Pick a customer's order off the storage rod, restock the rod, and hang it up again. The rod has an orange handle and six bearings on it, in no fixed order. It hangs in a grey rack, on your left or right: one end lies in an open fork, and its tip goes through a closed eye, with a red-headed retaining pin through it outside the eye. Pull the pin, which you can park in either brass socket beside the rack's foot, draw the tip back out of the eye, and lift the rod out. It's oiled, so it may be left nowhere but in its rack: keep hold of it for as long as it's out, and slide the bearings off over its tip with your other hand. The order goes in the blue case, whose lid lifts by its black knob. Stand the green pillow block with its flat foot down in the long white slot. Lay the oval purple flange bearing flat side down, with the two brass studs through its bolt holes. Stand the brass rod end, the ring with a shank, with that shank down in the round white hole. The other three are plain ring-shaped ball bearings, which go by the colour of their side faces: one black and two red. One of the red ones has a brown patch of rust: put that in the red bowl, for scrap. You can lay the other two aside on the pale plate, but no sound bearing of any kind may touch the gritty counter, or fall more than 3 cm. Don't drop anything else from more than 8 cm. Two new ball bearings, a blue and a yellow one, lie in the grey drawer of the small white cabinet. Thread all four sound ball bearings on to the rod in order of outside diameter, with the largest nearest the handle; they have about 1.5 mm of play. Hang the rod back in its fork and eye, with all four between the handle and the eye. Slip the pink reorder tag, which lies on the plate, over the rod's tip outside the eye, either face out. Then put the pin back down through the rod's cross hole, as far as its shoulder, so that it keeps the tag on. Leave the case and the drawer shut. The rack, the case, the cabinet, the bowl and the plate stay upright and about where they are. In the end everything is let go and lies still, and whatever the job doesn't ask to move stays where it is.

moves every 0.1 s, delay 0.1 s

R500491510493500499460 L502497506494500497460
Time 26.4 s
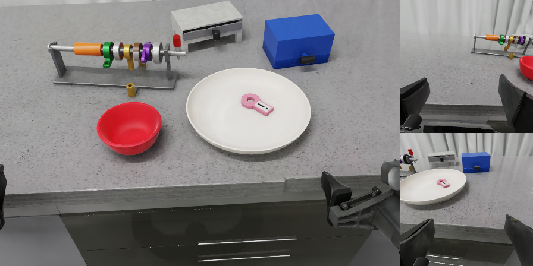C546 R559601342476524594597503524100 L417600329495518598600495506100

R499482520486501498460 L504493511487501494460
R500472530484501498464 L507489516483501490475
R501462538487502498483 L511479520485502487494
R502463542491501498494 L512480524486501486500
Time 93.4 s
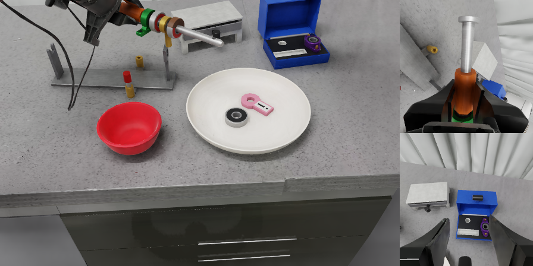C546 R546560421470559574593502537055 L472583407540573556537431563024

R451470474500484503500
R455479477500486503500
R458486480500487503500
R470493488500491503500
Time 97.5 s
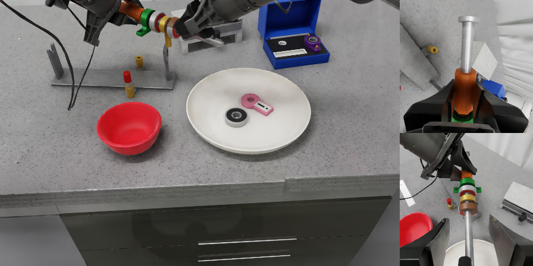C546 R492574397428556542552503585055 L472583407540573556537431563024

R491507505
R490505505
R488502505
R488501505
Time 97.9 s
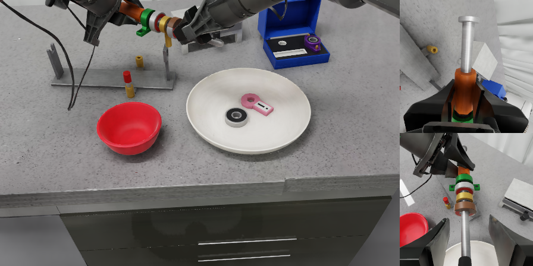C546 R491579399429557542553504585055 L472583407540573556537431563024

R490498503
R491497503
R490496503
R490496503
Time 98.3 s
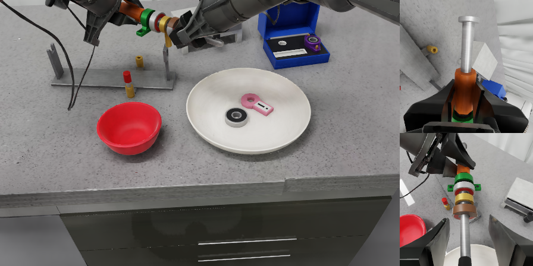C546 R489581400429557541553504585055 L472583407540573556537431563024

R490497503
R490496503
R492494501
R494492500
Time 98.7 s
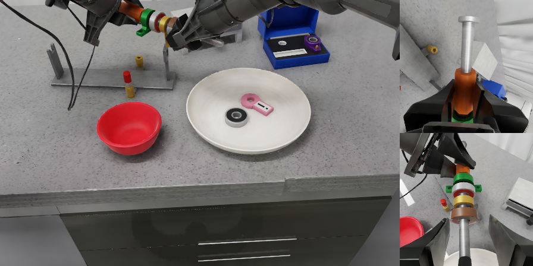C546 R488583402429558541553504585055 L472583407540573556537431563024

R495490499
R495490499
R495491499
R495491498
R496493498502499500488
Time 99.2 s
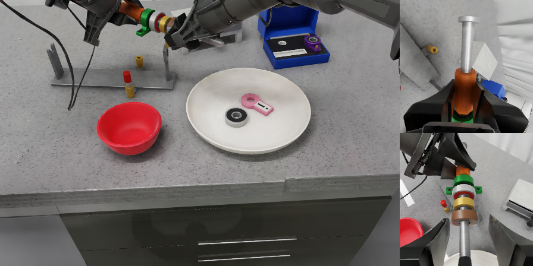C546 R487583402429557542553504585055 L472583407540573556537431563024

R497495499502500500488
R499496500501500500493
R501496500
R501497500
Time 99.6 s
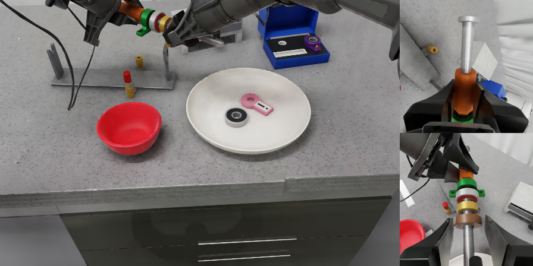C546 R486581401429556542552503585044 L472583407540573556537431563024

hold
R501499499500500500460
R501499499500500500460
R501500499500500500465
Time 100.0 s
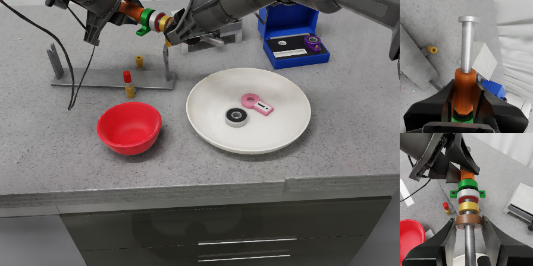C546 R486581401429556542552502586035 L472583407540572556537431563024

R500499499500500500465
R500499499500500500465
R500500500
R500500500
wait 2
R505500497
R509500494
R520501486
R529501479
R523501483
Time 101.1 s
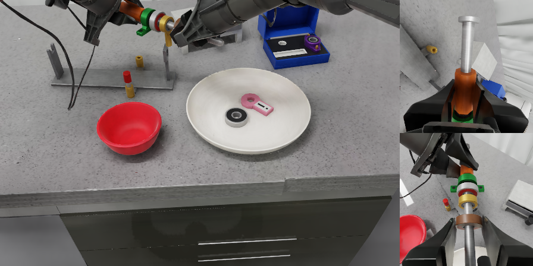C546 R491581398429556542552502585035 L472583407540572557536431563024

R524502482
R527503479
R521504483
R523504482498499500490
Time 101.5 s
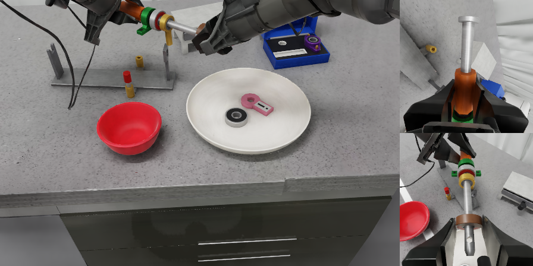C546 R500580392429556543553501585035 L472583407540572557536431563024

R526505479
R521506483
R522506481
R526508478
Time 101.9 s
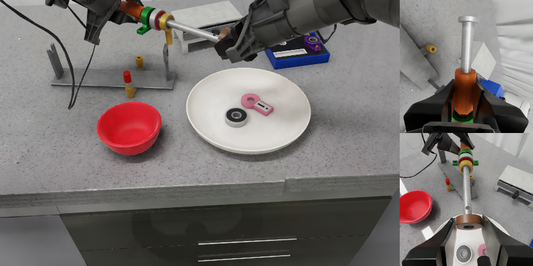C546 R507579387429556544553500585035 L472582407540572557536431562024

R520511482496499500490
R508513489495498500490
R500514495495498501490
R487512489492499499490
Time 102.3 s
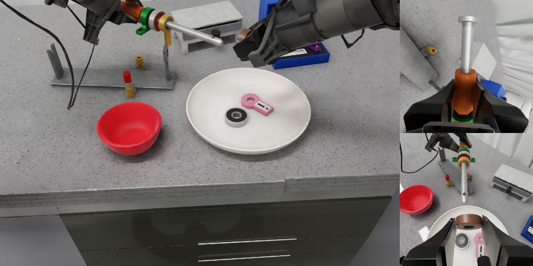C546 R514577383430555546553497585035 L472583407539572557537431562024

R476509480489500496490
R468506475488500495490
R464507482490501494490
R461510490491502494490
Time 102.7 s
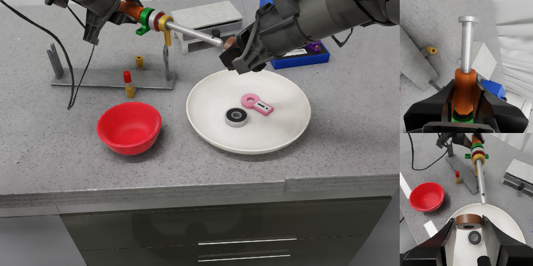C546 R507577375432561541552501585035 L472583407539572557537431562024

R458512495491503494490
R470514502493503495490
R470518504494503494490
R466520504494502493490
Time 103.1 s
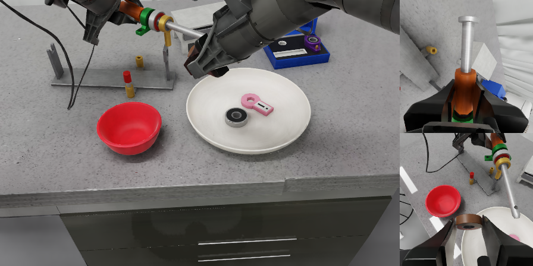C546 R494577370436567537554504584035 L472583407539572557537431562024

R459521503493502492490
R470519504495501493490
R471523503495501492490
R468525503495501492490
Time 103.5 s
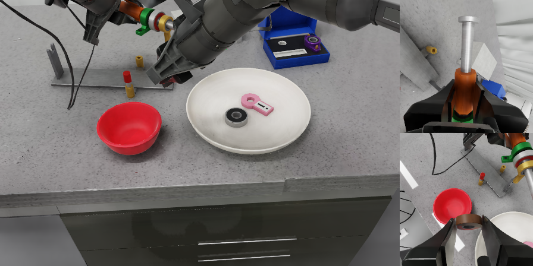C546 R484580369440572534555506584035 L472583407539572557537431562024

R464526503495502491490
R473523504497501492490
R481525504498501493490
R486525505499501493490
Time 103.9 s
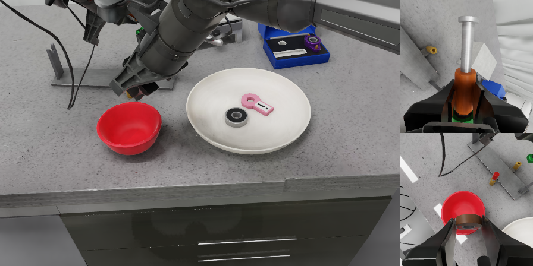C546 R474586367445578530556508583035 L472583407539572557537431562024

R488524506499501494490
R489522506499500494490
R492520506500499494490
R494517505501499494490
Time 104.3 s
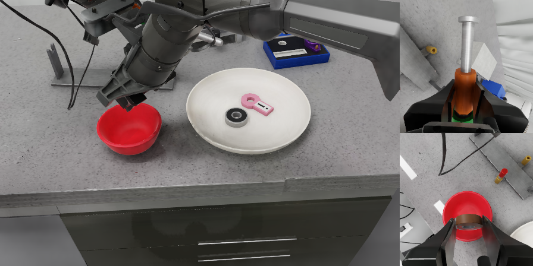C546 R470592367448581528557509581035 L472583407540572557537431562024

R495516505501499495490
R495515505501500495490
R495515505501500495490
R496514505501500495490
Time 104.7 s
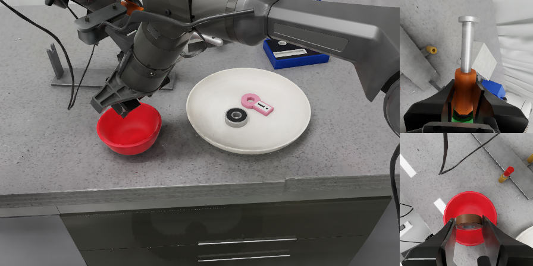C546 R468595367450582527558509581035 L472583407540572557537431562024

R498512505501499495490
R500509505502499496490
R501508505502499496490
R501507505502499496490
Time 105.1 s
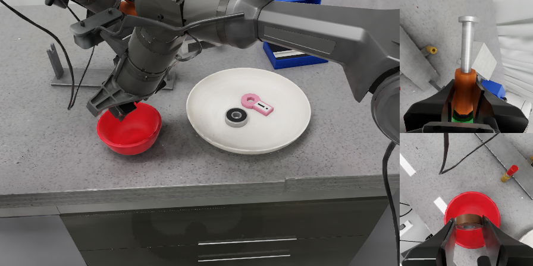C546 R467596367451583526558509581035 L472583407540572557537431562024

R501507505502499497490
R501508505503499497490
R501507504502499497490
R501505503
R500503502
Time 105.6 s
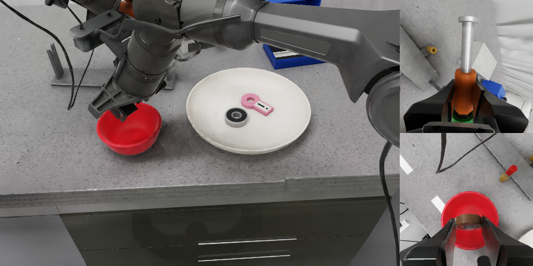C546 R468598367453584527558506581035 L472583407540572557537431562024

hold
hold
hold
R500508501
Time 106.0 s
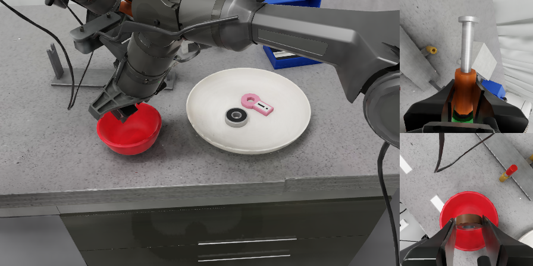C546 R467598368453584527558506581035 L472583407540572557537431562024

R500517502
R501523502
R501527502
R501527502
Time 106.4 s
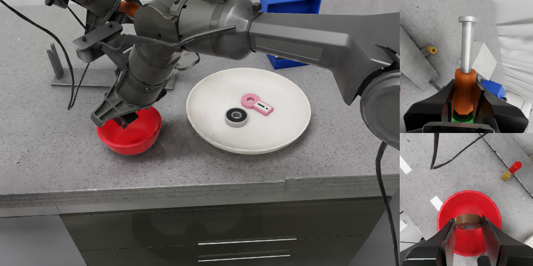C546 R467603368453584528558506581035 L472583407540572557537431562024

R500526501
R500522501
R501519501
R501511500
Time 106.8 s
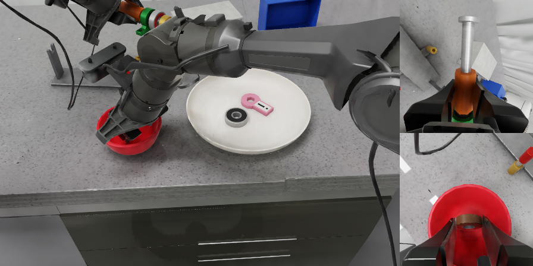C546 R467612368453584528558506582035 L472583407540572557537431562024

R501505500
R501502500
R502501500
R502501500500500500514
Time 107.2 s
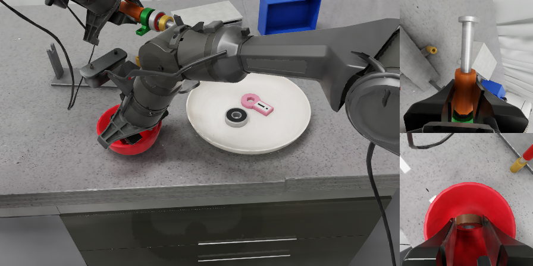C546 R467613368453584528558505582035 L472583407540572557537431562024

R502502500500500500513
R501501500500501500511
hold
hold
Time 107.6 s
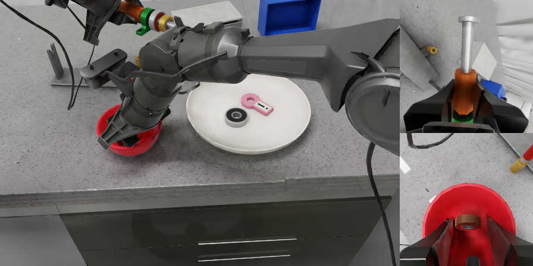C546 R467613368452583528557505582047 L472583407540572557537431562024

hold
R503490499
R503480498
R504472497
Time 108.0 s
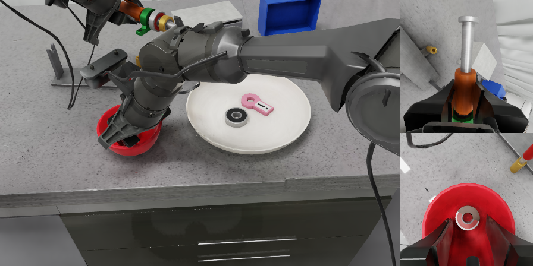C546 R468612368453584528558505582047 L472583407540572557537431562024

R503465498
R503462498
R503462498
R513452500503499505500
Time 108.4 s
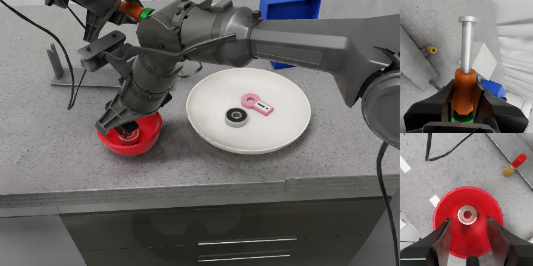C546 R468604367453584528558505582047 L472583407540572557537431562024

R522442503506498508500
R531436510508498511500
R535438513509499512500
R537445519509500511500
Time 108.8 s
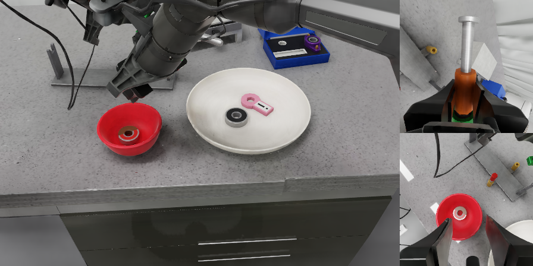C546 R477582371444576534556505582047 L472583407540572557537431562024

R538450524510501510500
R533462527508502507500
R527470529507502506500
R523473530506502506500
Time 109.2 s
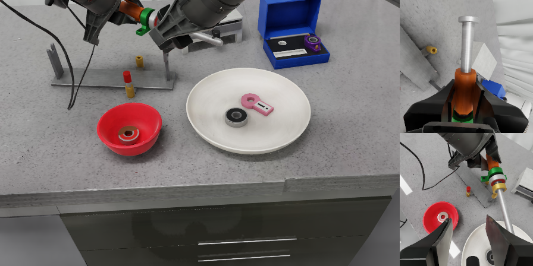C546 R489568381440568542558501581047 L472583407540572557537431562024

R513481521504501505500
R507492526503500504500
R502503532501499503500
R501507537
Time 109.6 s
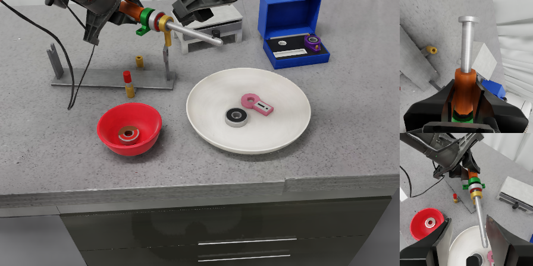C546 R494564389438564546559499581047 L472583407540572557537431562024

R499505526
R493507517499497503500
R488508512499496503500
R486509511498496503500
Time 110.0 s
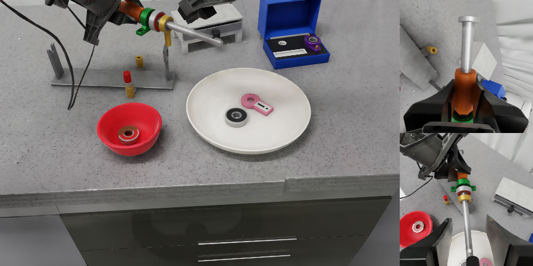C546 R494569396438565544557499582047 L472583407540572557537431562024

R487508510498496503500
R488505508499497503500
R489502506499497503500
R490501506499498504500
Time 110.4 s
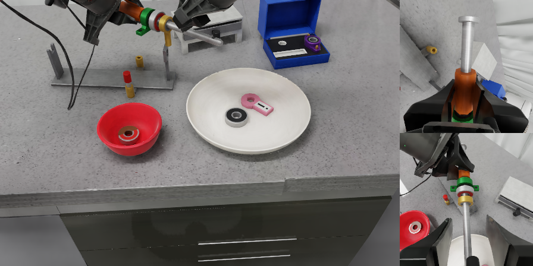C546 R491574398438567541555500584047 L472583407540572557537431562024

R490500505499498504500
R490500505499498504500
R490499505499498504500
R491496504499498504500
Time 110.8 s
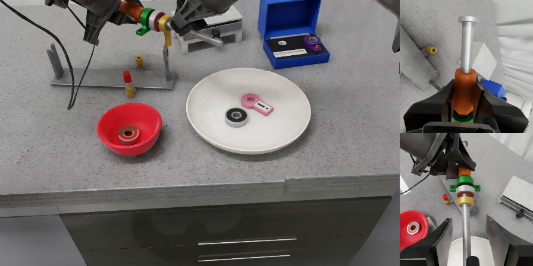C546 R490577399437567539553501585047 L472583407540572557537431562024

R493494502500499504500
R494493500500499504500
R494493500500499504500
R494493500500499504500
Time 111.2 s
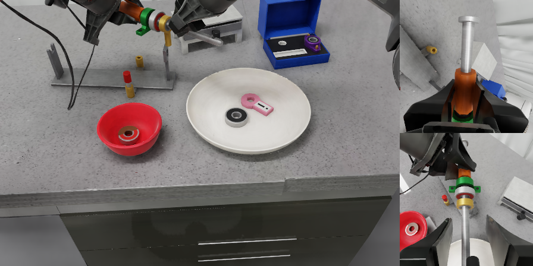C546 R489577400437567538553501585047 L472583407540572557537431562024

R494493500499499504500
R496494500500500504500
R498496500
hold
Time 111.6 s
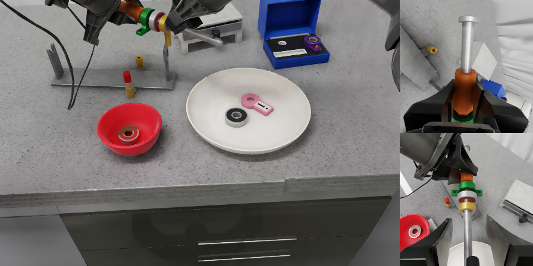C546 R488575400435566538552503585047 L472583407540572557537431562024

hold
hold
hold
R495504503
R491508506
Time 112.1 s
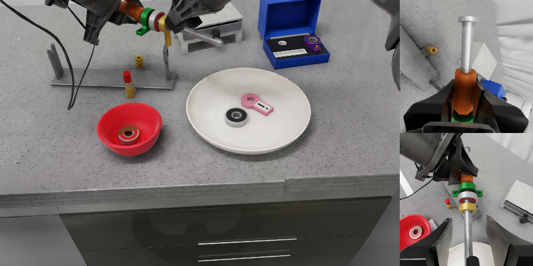C546 R488575400434565538552503585047 L472583407540572557537431562024

R488510507
R490509505
R490506504
R490503504
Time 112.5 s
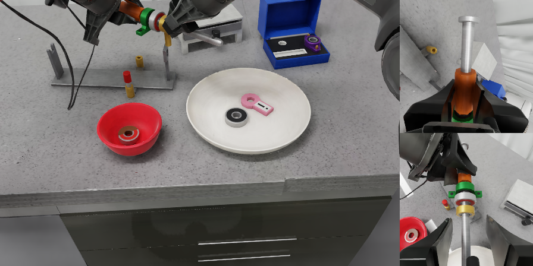C546 R486579402435565538553503585047 L472583407540572557537431562024

R490503504
R490503504
R490503504
R490503504
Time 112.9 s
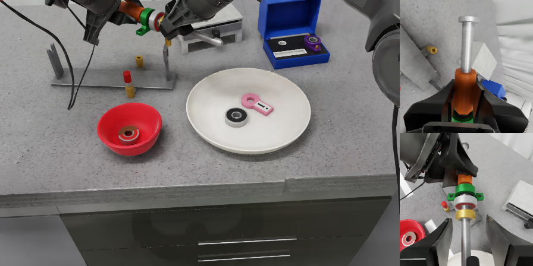C546 R484581403434565538552503585047 L472583407540572557537431562024

R492501503
R494499502
R496498500
R496497500
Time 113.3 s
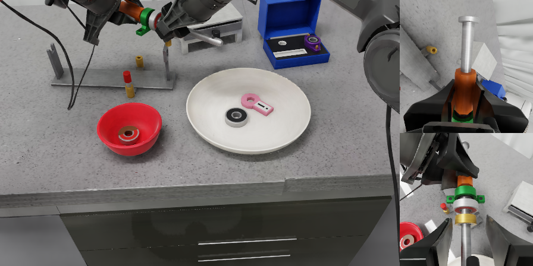C546 R483582404434565538552504585047 L472583407540572557537431562024

R496497499
R496497499
R497497500
R499498500500500499489
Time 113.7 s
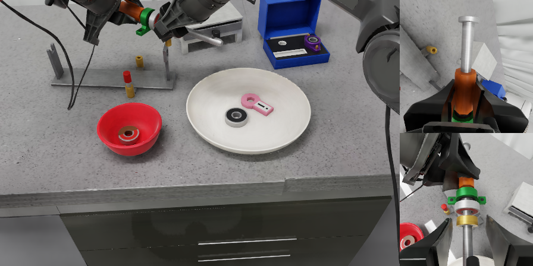C546 R482581404434565538552503585047 L472583407540572557537431562024

R500499500500500499489
R500501499499500499493
R500502499
R500502499
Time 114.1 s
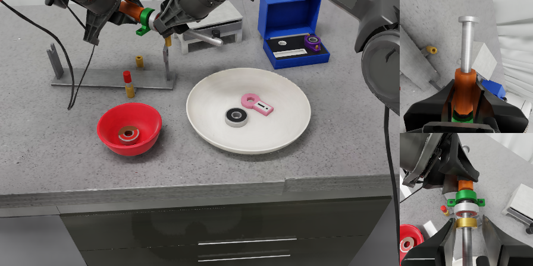C546 R482581404435565539553503585036 L472583407540572557537431562024

R500501498
R500501499500500500464
R501500499500500500464
R501500500500500500472
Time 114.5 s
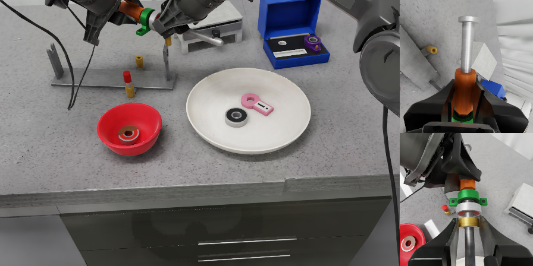C546 R481581404435566538552503585029 L472583407540572557537431562024

R501500500500500500472
R500500500500500500472
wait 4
R505500497
R509500495
R520500487
R528500480
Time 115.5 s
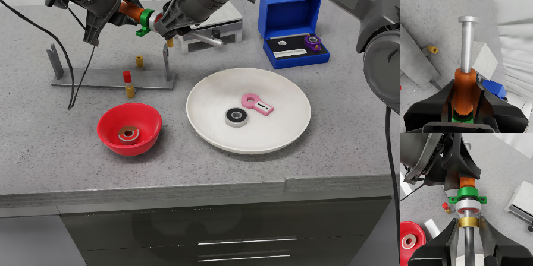C546 R483582403435566537552503585029 L472583407540573556537432563024

R534500477 L500498501
R534500476 L500498501
R534500476 L501498501
R534500477 L501498501
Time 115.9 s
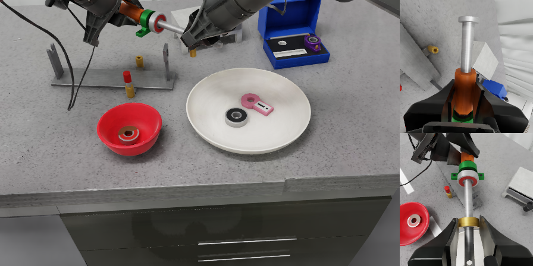C546 R496582393435567537552503585029 L472583407539573556537432563024

R534500478500501501490 L500498501
R533501477 L500498501
R532502476
R532504474
